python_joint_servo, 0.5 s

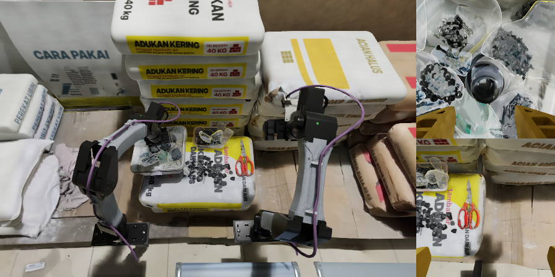R joints -13 76 97 -83 -5 -12, 273 -315 381, 47 -1 -88, 0 -100 2, 93. L joints -20 107 75 -43 2 -30, 372 132 132, 22 -11 -97, 16 -98 15, 45. Camera -113 -43 1036, 48 -3 -88, -2 -100 2
right.servo_j([-0.219, 1.328, 1.693, -1.449, -0.086, -0.202])
right.gripper.move(0.093)
left.servo_j([-0.349, 1.876, 1.306, -0.751, 0.029, -0.527])
left.gripper.move(0.045)

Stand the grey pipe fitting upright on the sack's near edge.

left.servo_j([-0.349, 1.936, 1.260, -0.646, 0.029, -0.526])
left.gripper.move(0.044)
